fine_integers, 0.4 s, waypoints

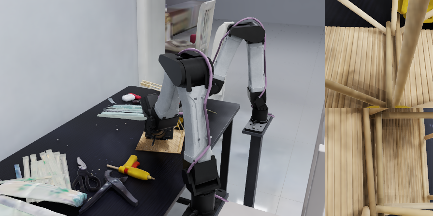R 299 -81 26, 42 72 -55, 63 20 75, 10. L 286 14 30, 30 -76 -57, -93 -36 0, 9. Camera -256 1015 625, 43 -81 -40, -88 -47 0
29932,-8074,2628,13014,24130,14760,1041,28650,1356,3047,19817,-13525,10315,851

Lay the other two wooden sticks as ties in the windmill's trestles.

30985,-12174,4777,14037,23373,15379,944,27356,4185,4039,20028,-13538,10247,852
